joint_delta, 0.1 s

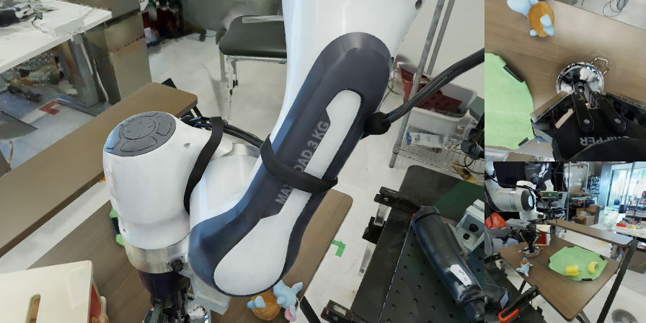R joints 8 46 14 -110 -24 154 22, 554 236 48, 0 -1 -100, -30 95 -1, 17. Camera 300 456 620, 41 -65 -64, -85 -53 0

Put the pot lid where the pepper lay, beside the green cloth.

R497498502493500507500483
